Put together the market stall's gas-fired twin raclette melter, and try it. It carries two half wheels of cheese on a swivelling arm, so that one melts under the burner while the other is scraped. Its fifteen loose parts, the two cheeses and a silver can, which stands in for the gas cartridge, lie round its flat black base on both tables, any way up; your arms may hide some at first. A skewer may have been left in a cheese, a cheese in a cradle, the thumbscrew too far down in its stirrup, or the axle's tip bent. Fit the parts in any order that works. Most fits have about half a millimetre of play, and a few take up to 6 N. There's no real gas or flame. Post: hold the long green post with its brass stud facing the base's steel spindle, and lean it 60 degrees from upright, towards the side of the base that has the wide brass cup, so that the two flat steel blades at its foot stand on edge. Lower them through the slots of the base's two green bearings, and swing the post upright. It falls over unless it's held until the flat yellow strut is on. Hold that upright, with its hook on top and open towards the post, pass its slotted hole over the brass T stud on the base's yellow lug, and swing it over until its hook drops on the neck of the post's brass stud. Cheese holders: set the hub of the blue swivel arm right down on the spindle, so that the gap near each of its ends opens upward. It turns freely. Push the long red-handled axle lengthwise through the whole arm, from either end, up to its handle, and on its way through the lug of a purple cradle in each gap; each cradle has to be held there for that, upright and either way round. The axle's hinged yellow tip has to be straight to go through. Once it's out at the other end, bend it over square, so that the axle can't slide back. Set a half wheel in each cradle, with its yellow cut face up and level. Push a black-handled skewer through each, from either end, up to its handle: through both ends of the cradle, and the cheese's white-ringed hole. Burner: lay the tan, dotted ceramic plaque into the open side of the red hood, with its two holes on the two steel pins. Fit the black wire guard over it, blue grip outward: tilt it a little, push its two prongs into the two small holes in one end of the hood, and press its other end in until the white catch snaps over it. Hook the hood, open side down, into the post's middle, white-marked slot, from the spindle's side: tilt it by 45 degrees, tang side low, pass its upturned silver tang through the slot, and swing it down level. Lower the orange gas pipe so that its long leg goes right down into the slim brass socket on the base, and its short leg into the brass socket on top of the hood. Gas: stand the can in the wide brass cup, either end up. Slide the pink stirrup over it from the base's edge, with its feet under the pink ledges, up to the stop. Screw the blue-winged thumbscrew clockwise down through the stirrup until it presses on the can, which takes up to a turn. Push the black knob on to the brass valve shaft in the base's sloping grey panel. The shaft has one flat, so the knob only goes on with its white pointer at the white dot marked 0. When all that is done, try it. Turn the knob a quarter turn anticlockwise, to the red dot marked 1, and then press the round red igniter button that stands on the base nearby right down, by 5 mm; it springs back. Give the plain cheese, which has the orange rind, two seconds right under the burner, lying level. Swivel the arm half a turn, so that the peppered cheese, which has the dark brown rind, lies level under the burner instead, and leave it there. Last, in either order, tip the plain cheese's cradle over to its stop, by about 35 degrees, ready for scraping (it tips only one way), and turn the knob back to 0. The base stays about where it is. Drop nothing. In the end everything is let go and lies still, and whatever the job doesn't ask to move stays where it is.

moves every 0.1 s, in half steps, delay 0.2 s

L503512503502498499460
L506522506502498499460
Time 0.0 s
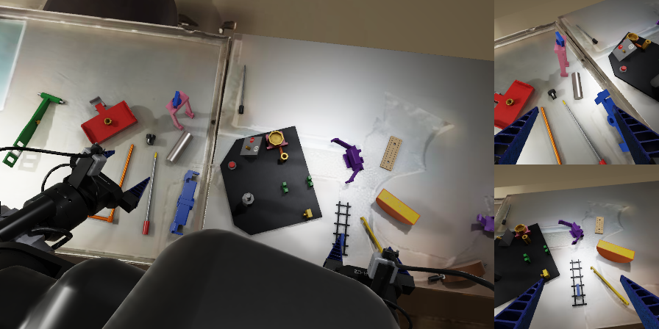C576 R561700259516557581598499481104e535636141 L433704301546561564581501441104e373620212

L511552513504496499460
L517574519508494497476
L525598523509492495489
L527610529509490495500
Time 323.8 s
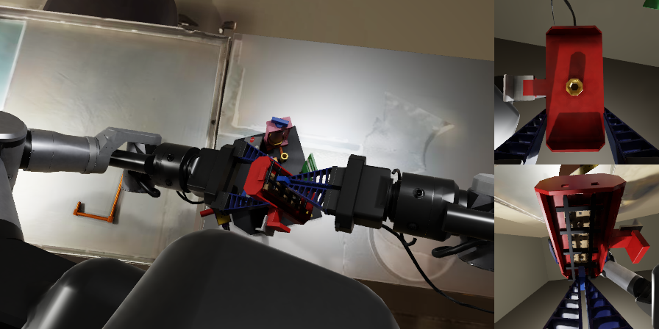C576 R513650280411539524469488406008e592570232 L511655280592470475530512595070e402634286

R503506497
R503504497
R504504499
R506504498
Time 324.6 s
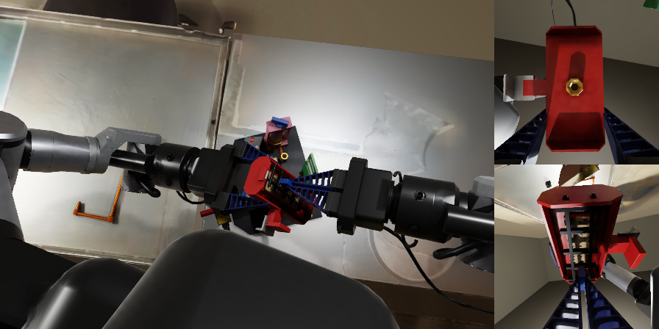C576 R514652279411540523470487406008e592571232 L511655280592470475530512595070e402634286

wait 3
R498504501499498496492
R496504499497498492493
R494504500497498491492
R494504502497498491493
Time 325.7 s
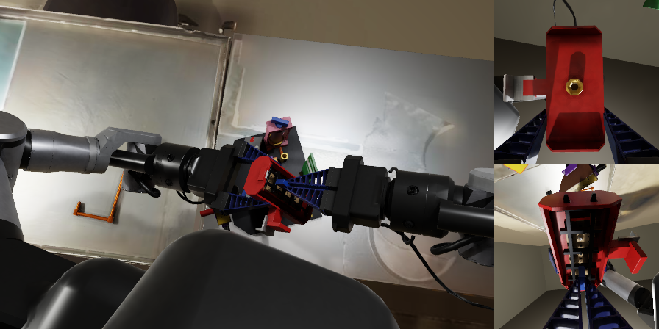C576 R513653279414547521470488405008e590567234 L511655280592469475530512595070e402634286

R494506502497498491493
R494506502497498491493
R498504501
R497502499
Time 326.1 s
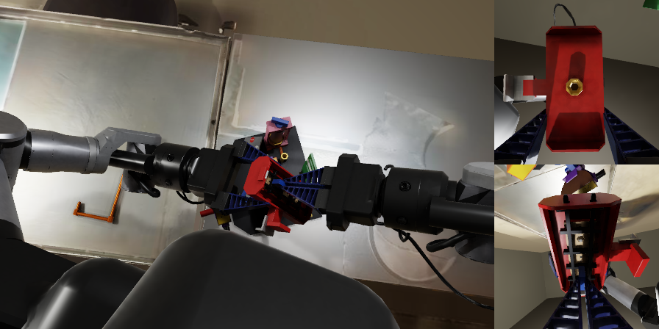C576 R512654280417553519470488405008e587564234 L511655281592470475529512595070e402634286

hold
hold
R500500500498500501540
R500500500498500501540
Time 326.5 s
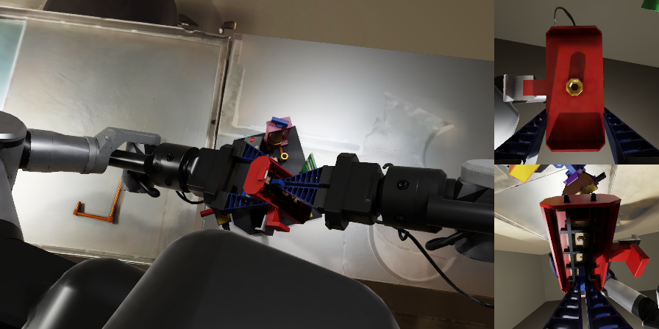C576 R512655280418554519471488405008e586563235 L511656281592470475529512595070e402634286

R500500500500500500540
R499502498500500500540
R499502498500500500534
R497500499500500500519
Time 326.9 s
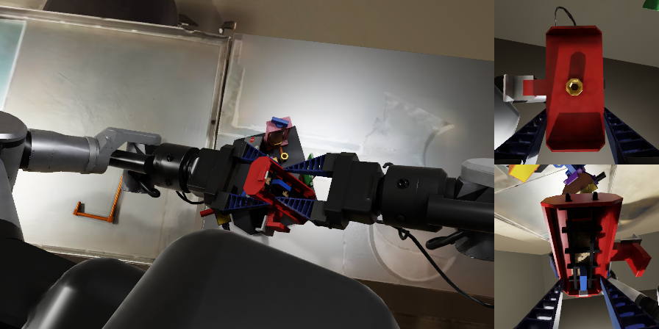C576 R512655280418554518471488405059e586563235 L511655280592470475530512595070e402634286

R497500499500500500505
hold
hold
hold
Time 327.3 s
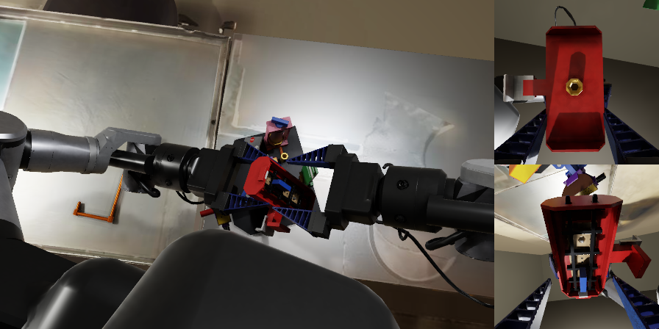C576 R512655280418555518471488405085e586563235 L511655280592470475530512595070e402634286

R508492497
R520486495
R535476492
R544472493
R535478496
R525486498
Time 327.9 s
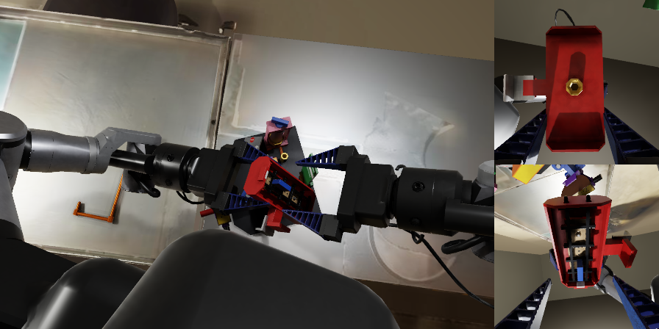C576 R517651278418554518471488405085e587561231 L511655280592470475530512595070e402634286

R523496500499504498500 L495502498508502499490
R527506505501506496500 L490506495516506497490
R552516510503512490500 L479514495535510496490
R574524513504518488500 L471522491551512495490
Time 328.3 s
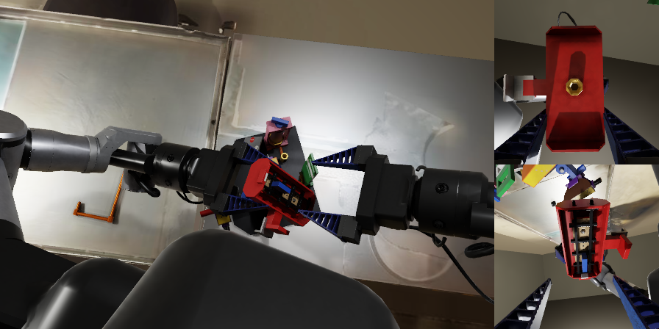C576 R522649278419555520469488406085e588559227 L510655279591469472532508594070e402633287

R596536509506524485500 L470524493554512492490
R611544504507528483500e522506461 L473524495554514492490
R616552492507530483500e525510451 L475522496556514489490
R612556481506530481500 L477518500554514486490
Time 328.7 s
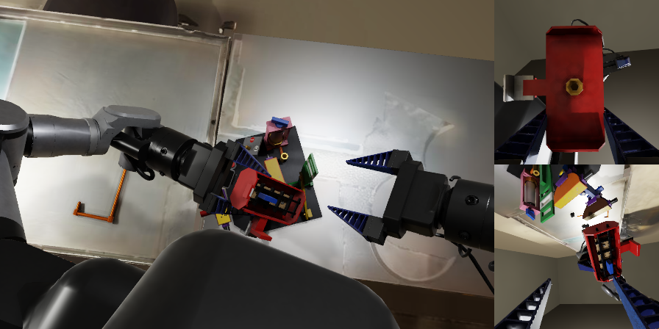C576 R539655280428561533455495411085e592560220 L505658276585477453541473587070e405631290

R603564467506532481500 L479520501552514486490
R593568457507534483500 L482520502552514484490
R579574447507534485500 L484518503553516482490
R565578444509534484500 L487518505553516482490
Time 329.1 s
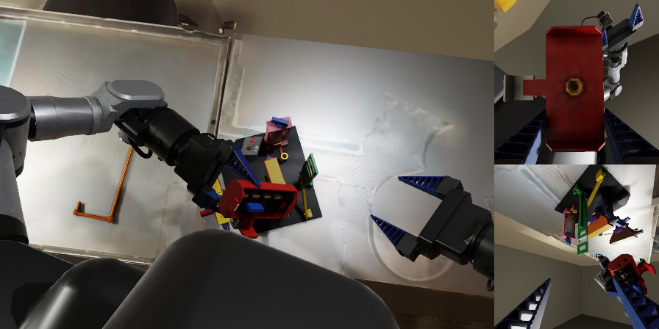C576 R563668276447568551436509423085e599566206 L500661273576490436545437563070e408627293

R544574443508532487500 L489516506551518482490
R526566447509528489500 L489516506550518481490
R511552458507522491500 L493516509550518479490
R505544465504520494500 L494516508548520479490
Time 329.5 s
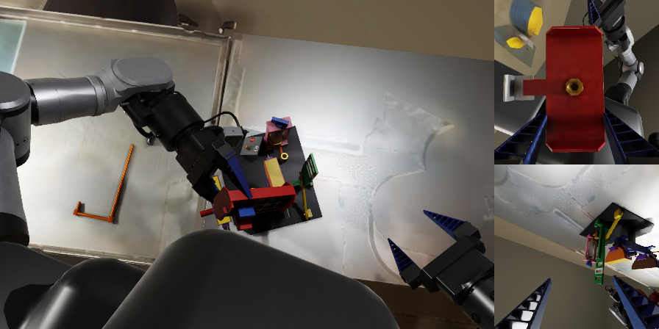C576 R576684265470569566422523441085e603580182 L497665272566507425540413527070e411623296

R502526480505514496500 L498514507547522477490
R498516488504508499500 L501514508547524477490
R487502498503502503500 L503514509547524477490
R477494502504498507500 L506512511547524475490
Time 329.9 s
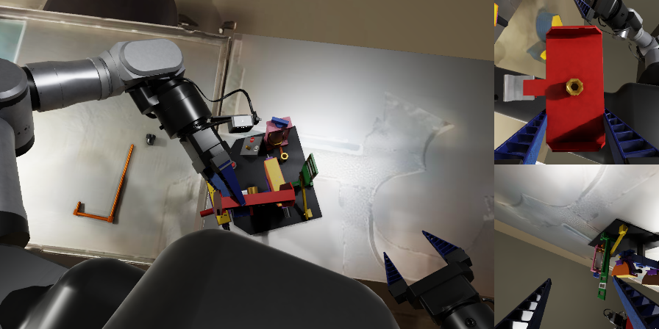C576 R577692258482567572417529452085e599593165 L495669273555526420526404487070e413618299

R450484509509494514500 L506512511545526476490
R429480510511494519500 L508512512545528476490
R403472514516492528500 L511512513545528476490
R387468516518490534500 L513512513543528477490e514464510
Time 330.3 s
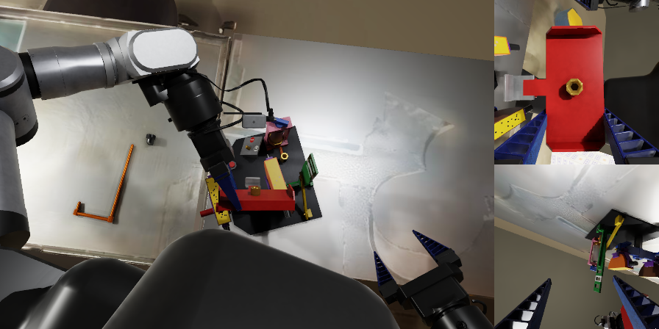C576 R570691259476562575416525452085e598597163 L495672275545544422503413452070e416613301

R383468515518488534500 L513512514543530477490e517464511
R383466515518486534500 L512516517543532479490
R397470514515488531500e500556519 L517514518542534479490
R413474513513490525500 L520514516542534479490
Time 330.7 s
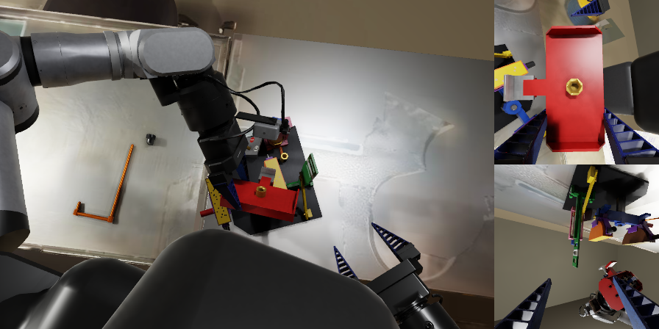C576 R547684262457544579415512448085e598606164 L498675277537562431475435429070e419607303

R431480509511492519500 L524512519541534477490
R445486506508492516500 L524512519540536480490
R465492504504494511500 L526512521540538480490
R480494503503498508500 L528512520538538481490
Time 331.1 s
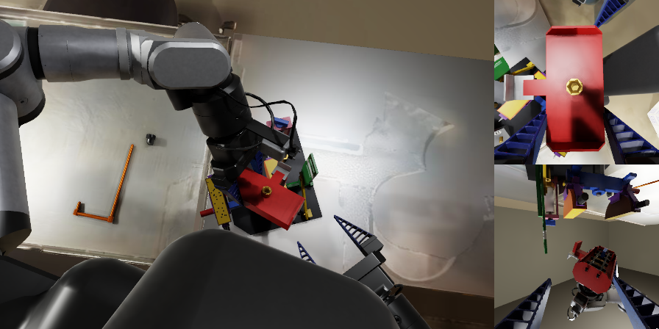C576 R529678264445528579418502443085e597616167 L501679281530577444447464423070e422604304

R490498501 L524512519533532486490
L523510517530528488490
L517508511520520491490
L510506505511512494490
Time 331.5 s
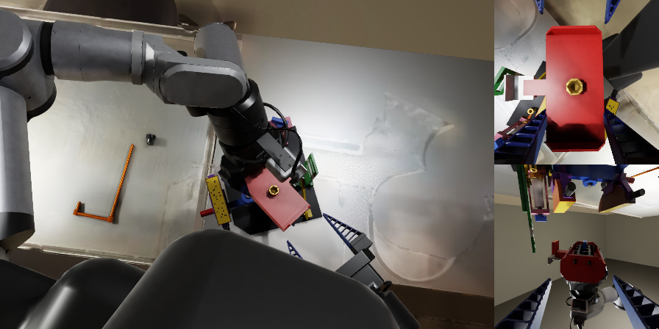C576 R525677265443524578419499441085e596620168 L506681286527587458425492434070e427601305

L506504504506504498490
hold
hold
hold
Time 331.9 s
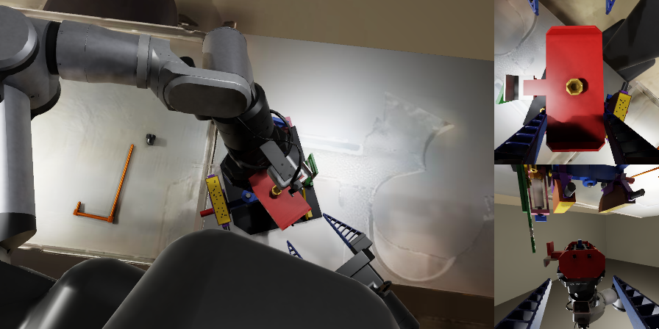C576 R525677265443524578419499441085e596620168 L508682287526589463420499440070e428600305

hold
hold
hold
R493502509
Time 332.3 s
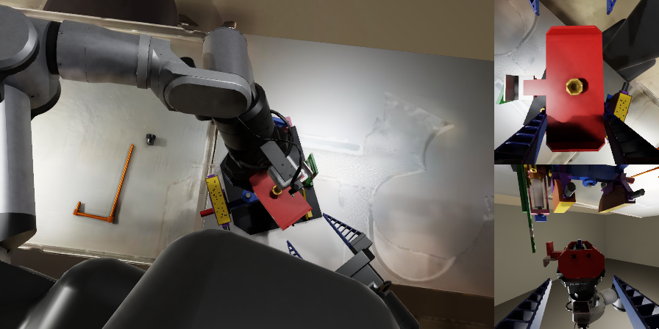C576 R525677265443524578419499441085e596620168 L508682287527589463420499440070e429600305

R488506519
R481508525
R478510529
R477510531
R477510531
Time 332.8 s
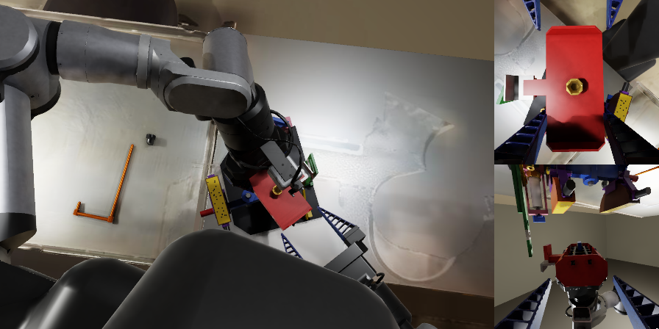C576 R522678269443524578419499441085e595624169 L508682287527589463420499440070e429600305

R478508529
R479508526
R484508522
R487508517
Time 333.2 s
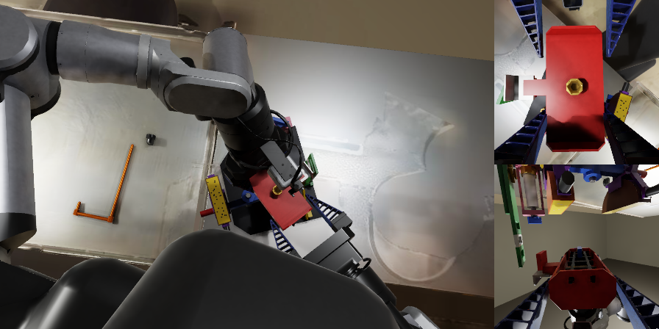C576 R517680275443524578419499441085e592631172 L508682287527589463420499440070e429600305

R494504508
hold
hold
hold
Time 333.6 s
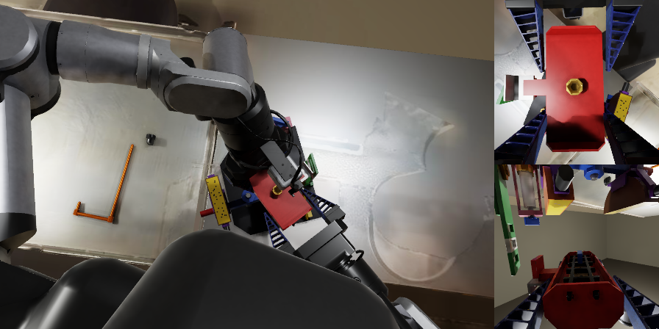C576 R515681278443524579419499441085e591635174 L508682287527589463420499440070e429600305

R500502500499498498460
R500500500499498498460
R500500500500500500460
R500500500500500500460
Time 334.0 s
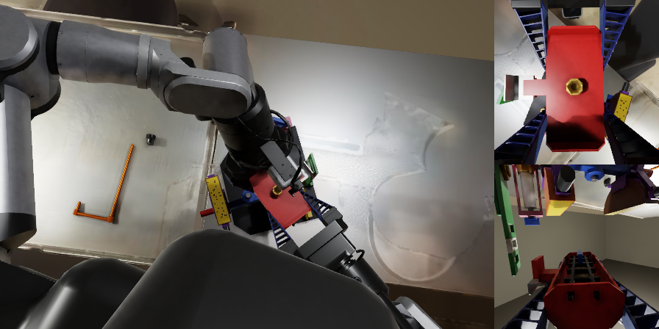C576 R515681278443524578419499441070e591635174 L508682287527589463420499440070e429600305

R500500500500500500460
hold
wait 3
L500500500500502500514
L500500500500502500514
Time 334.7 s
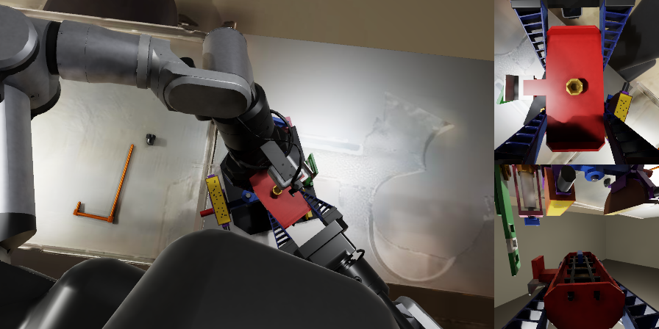C576 R515681278442524578419499441070e591635174 L508682287527589463420499440070e428600305

L500500500500500500512
hold
hold
hold
